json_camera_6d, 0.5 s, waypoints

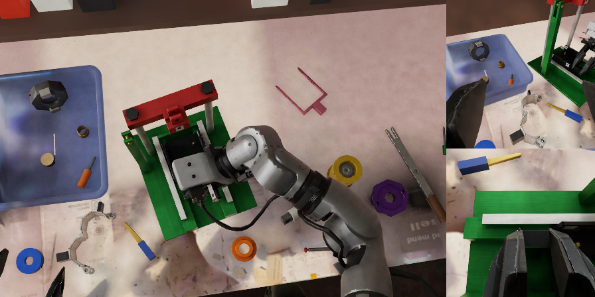R -64 69 865, -66 42 62, -35 -91 23, 20. L -261 160 681, 28 -82 50, 96 27 -9, 80. Camera 899, 0 -27 -96
{"right": {"position": [-0.064, 0.069, 0.865], "rotation": [-0.660, 0.064, -0.748, -0.354, -0.905, 0.235], "gripper": 0.020}, "left": {"position": [-0.261, 0.160, 0.681], "rotation": [0.059, -0.508, -0.859, 0.958, 0.272, -0.095], "gripper": 0.080}}

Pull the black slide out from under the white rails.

{"right": {"position": [-0.051, 0.105, 0.856], "rotation": [-0.663, 0.055, -0.747, -0.357, -0.900, 0.250], "gripper": 0.019}, "left": {"position": [-0.261, 0.160, 0.681], "rotation": [0.060, -0.508, -0.859, 0.958, 0.272, -0.094], "gripper": 0.080}}
